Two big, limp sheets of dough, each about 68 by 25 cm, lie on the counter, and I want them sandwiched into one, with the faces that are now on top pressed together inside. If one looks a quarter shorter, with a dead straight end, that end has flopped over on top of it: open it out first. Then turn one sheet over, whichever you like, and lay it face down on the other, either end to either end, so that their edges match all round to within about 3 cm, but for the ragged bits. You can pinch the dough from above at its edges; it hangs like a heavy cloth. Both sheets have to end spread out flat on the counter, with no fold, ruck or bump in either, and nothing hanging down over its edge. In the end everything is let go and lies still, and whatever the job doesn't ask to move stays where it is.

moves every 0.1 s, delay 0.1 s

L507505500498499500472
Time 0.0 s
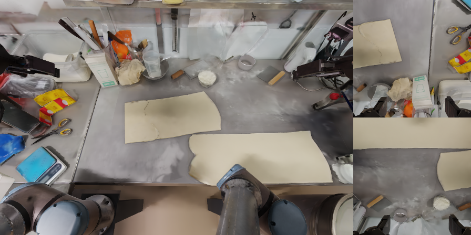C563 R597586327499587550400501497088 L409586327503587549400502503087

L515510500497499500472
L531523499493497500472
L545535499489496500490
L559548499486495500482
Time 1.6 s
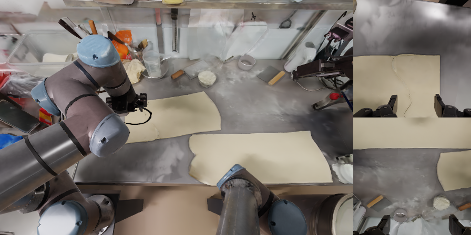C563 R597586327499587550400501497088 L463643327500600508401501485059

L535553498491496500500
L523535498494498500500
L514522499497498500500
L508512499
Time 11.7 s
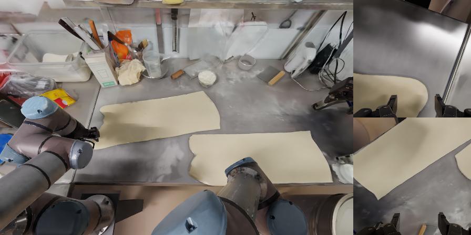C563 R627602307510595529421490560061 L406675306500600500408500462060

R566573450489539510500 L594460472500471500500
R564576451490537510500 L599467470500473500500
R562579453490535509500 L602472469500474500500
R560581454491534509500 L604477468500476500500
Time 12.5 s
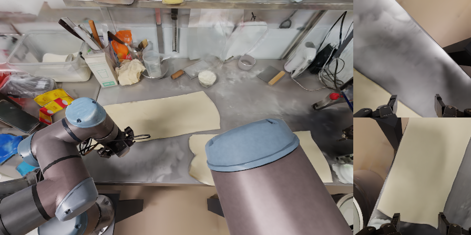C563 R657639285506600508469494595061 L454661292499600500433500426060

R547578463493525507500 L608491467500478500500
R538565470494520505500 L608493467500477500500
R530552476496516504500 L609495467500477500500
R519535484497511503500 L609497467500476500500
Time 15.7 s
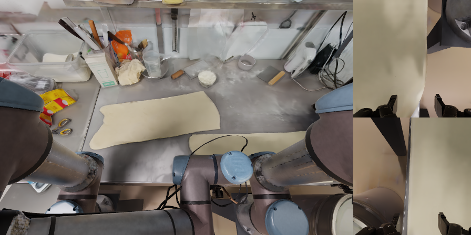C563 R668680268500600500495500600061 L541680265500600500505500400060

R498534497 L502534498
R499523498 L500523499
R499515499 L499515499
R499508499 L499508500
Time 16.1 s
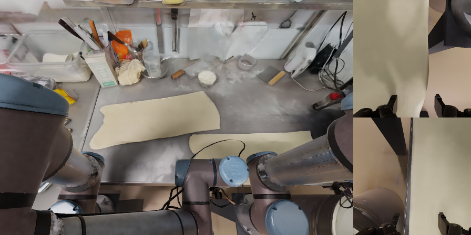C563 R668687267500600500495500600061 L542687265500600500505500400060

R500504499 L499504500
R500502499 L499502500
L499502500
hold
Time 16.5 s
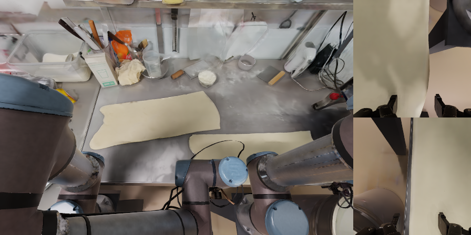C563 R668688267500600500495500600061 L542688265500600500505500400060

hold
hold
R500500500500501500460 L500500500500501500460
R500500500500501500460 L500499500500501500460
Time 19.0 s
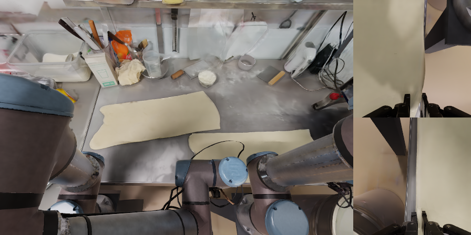C563 R668688267500600500496500600009 L541688265499600500505500400020

L500500500500500500540
L500500500500500500536
L499500500500500500521
L499500500500500500507
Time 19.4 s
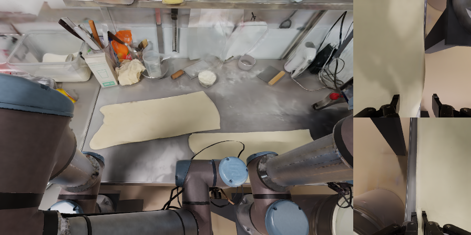C563 R668688267500600500496500600009 L542688265500600500505500400060

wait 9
L501501500
L501502500
L501503500
L500504500
L500504500
L500504500
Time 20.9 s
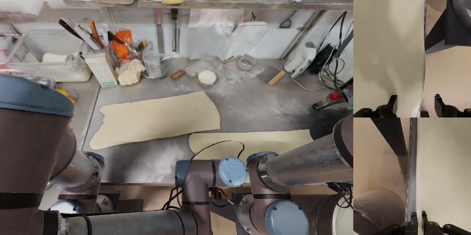C563 R668688267500600500496500600009 L542688265500600500505500400060

L499503500
L499503500
L499502500
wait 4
L500500500500500500460
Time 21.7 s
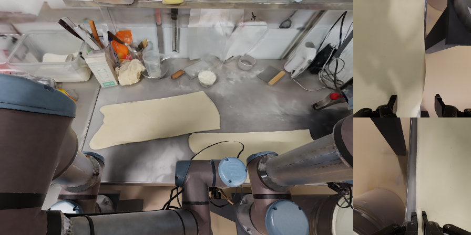C563 R668688267500600500496500600009 L542689265500600500505500400060

L500500500500500500460
L500500500500500500460
hold
L500500500500500500460
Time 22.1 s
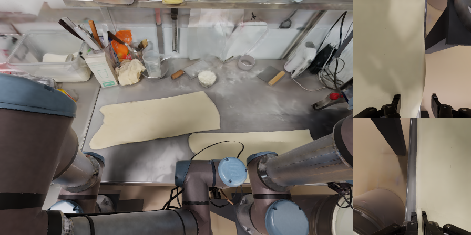C563 R668688267500600500496500600009 L542689265500600501505501400030

L499497499499500500463
L498495504500500500476
L497493503500500500479
L498494503500500500480
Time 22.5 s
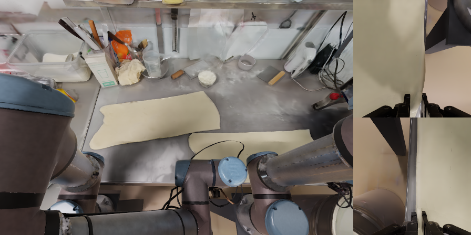C563 R668688267500600500496500600009 L542688265500600500505500400020

L498495502500500500480
L498497502
L498498501
L498499501
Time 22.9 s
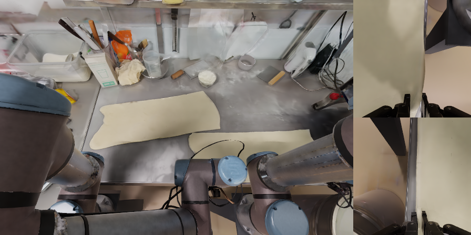C563 R668688267500600500496500600009 L542687265500600500504500400020

L498499501
L498499501
L498499501
L498499501
L498500501
L498500501
L498500501
L498500501
L498500501
L498500501
L498500501
L498500501
L498500501
L498500501
L498500501500500501540
L498500501500500501540
L498500501500500501540
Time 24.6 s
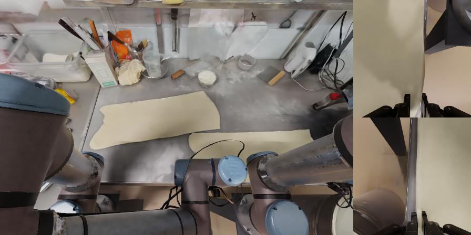C563 R668688267500600500496500600009 L541687265500600500504500400020

L498500501500500501540
L499500501500500500536
L500499501500500500521
L500499501500500500507
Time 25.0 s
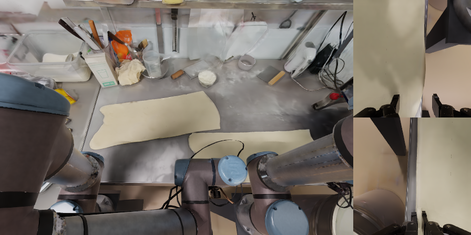C563 R668688267500600500496500600009 L541687265499600500504500400060

hold
hold
hold
hold
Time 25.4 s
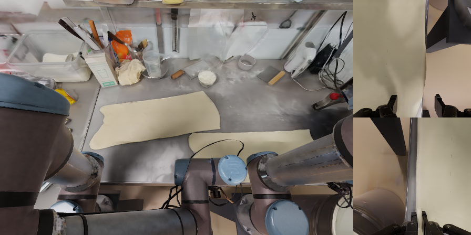C563 R668688267500600500496500600009 L541687266499600500504500400060

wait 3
L501500500500504500500
L500501500500508500500
L500502500500516500500
L500503500500523500500
L500504500500528500500
L500504500500532500500
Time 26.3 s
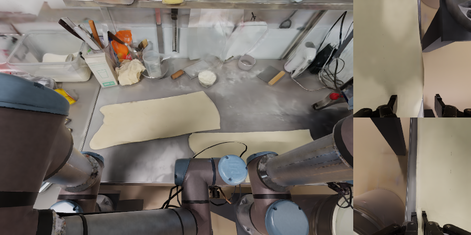C563 R668688267500600500496500600009 L541687266500600500490500401060

L499505500500528500500
L498504500500525500500
L498504500500517500500
L498503500500510501500
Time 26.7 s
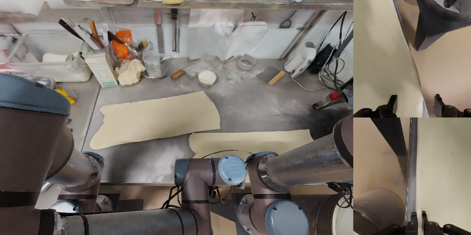C563 R668688267500600500496500600009 L541687266500600500466500406060

L499503500500506501500
L499503499
L499502499
L499502499
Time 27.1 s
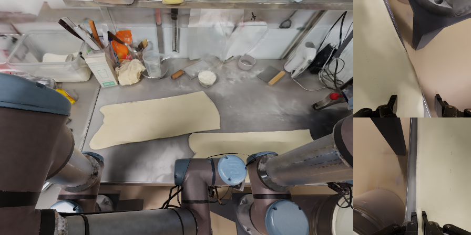C563 R668688267500600500496500600009 L541688266500600500463500407060

hold
hold
hold
hold
L500500500500499500460
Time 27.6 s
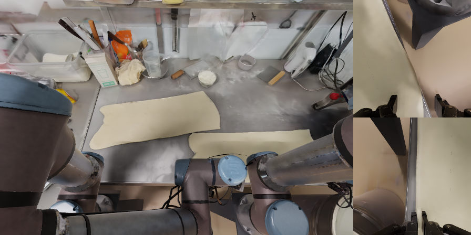C563 R668688267500600500496500600009 L541688266499600500462500407060

L500500500500499500460
L500500500500499500460
hold
L500500500500500500460
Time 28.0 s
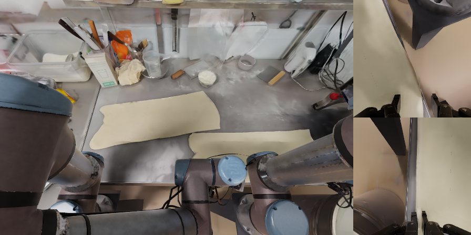C563 R668688267500600500496500600009 L541688266499600500463500407036

L500500501500500500464
L500500501500500500478
L500500501500500500480
L500500500500500500485
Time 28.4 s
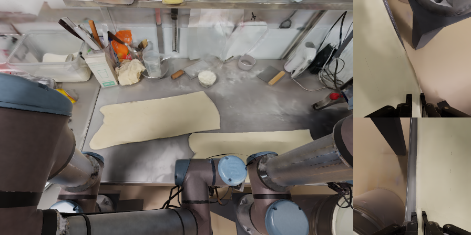C563 R668688267500600500496500600009 L541688265499600500463500407010

L500500501500500499490
L500500501500500499490
L500500501500500499490
hold
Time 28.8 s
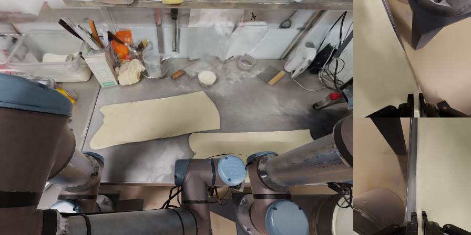C563 R668688267500600500496500600009 L541688265500600500463500407010

hold
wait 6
R499493501 L500492501499500498490
R499486502 L501485502498500497490
R499479505 L501478504496498491490
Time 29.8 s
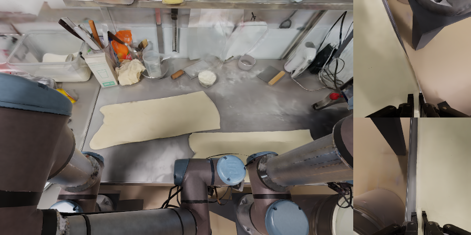C563 R668687267500600500496500600009 L541688266501600500463500407010

R499474507 L502472506495497486490
R499473510 L502470509494492482490
R498472512 L503470511493489480490
R498473517 L503470516494484480490
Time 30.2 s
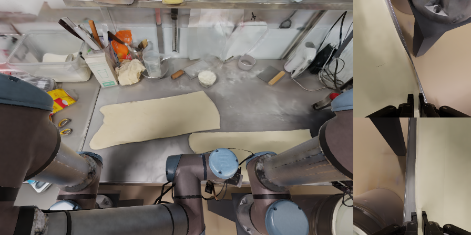C563 R668680269500600500496500600009 L541681268514599495468500405010

R497473521 L503470520495480480490
R496473531500502500492 L503469530496476483490
R495472540 L502468539497473486490
R495470550 L501465548498476490490
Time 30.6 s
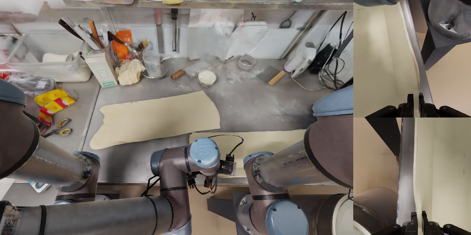C563 R668673276501600500497500600009 L541674275528596496486500401010

R494467557500503501492 L501463556499479493490
R494459560 L501454559500486496490
R494452561 L502445560500492497490
R493438555 L501431554500496498490
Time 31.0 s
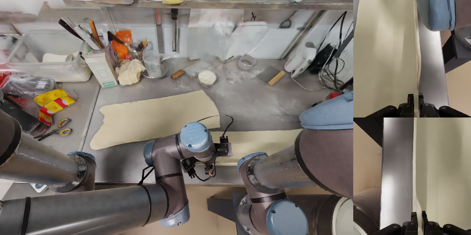C563 R668665287501600500499500600009 L540667287532595500500500400010

R493427549 L501419547
R493416537 L501408535
R494407527 L501401524
R494401517 L498397515
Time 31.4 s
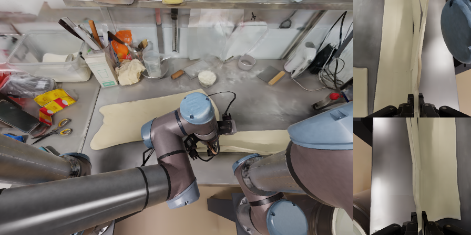C563 R666647298500600500499500600009 L541648298533595501501500400009

R493398511 L496395509
R475406508 L478404504
R459415506 L460413501
R437437506500499499492 L438435497500499499490
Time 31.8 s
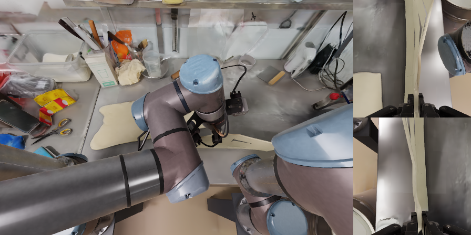C563 R663624301499600500499500600009 L538624301533594500501500400009

R421457506500498499492 L421455493500498500490
R409475507500496499492 L410473490500496500491
R403488508500495500492 L403487487500495500491
R400498509500495500492 L401496485500494500491
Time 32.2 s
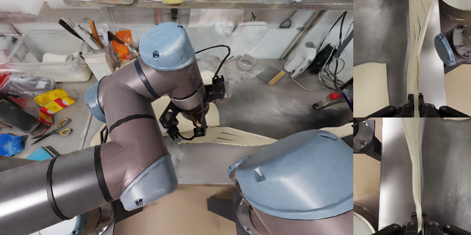C563 R644614303500600500497500600009 L519614299533594502503500400009

R399502510501494500492 L400502483500494500491
R398505511501494500492 L400505482499494500491
R398507512501493500492 L401507481499493500491
R398508513500493500492 L401507480499493500491
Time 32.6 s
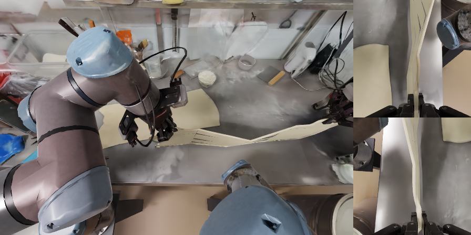C563 R616614306500600500491500600009 L492614295533594503509500400009

R398508513500493500492 L402508480500493499491
R398508513500493500492 L402508480500493499491
R398508512500493500492 L403508481500493499491
R398507511500493500492 L403508482500494500491
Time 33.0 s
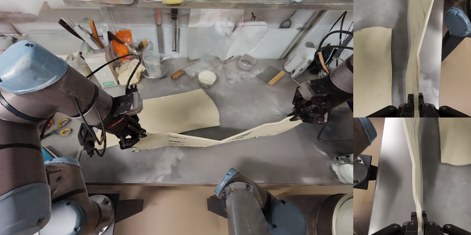C563 R592616310500600500485500599009 L468616291533594506515500401009

R397507510500494500492 L403507483500494500491
R399507508500495500492 L405507484499495500491
R402507507500496500492 L407506486499496500491
R412505505500497500492 L416505488499497500491
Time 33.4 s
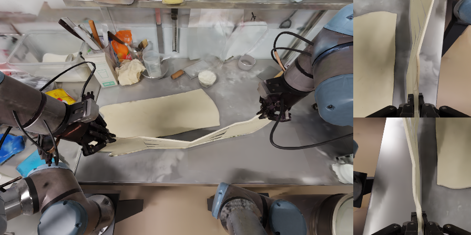C563 R570618311500600500481500598009 L447618288532594507520500402009

R422504503 L425504490
R438503502 L441503492
R451502501 L455501494
R468501501 L471500496
